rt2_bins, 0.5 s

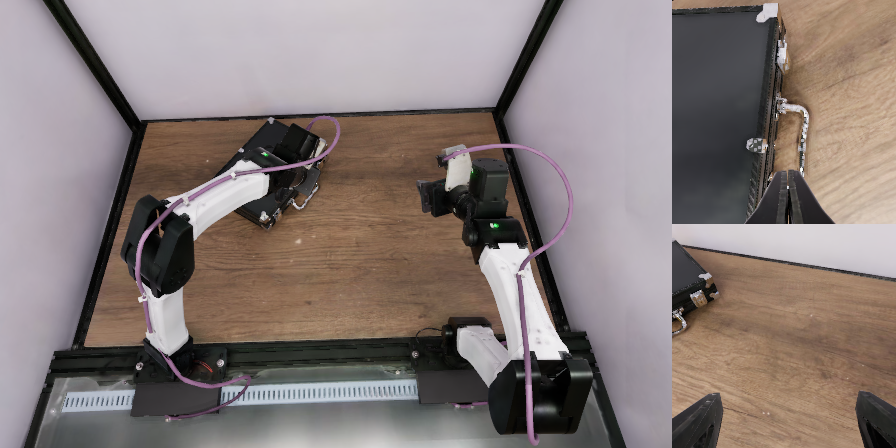R 322 -271 232, 83 23 -52, 26 -96 0, 70. L 421 24 142, 58 -15 -80, -47 -86 -17, 0. Camera -162 -44 923, 49 -1 -87, -4 -100 -1

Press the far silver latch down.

0 128 128 128 128 128 128 55 100 157 157 107 131 116 255
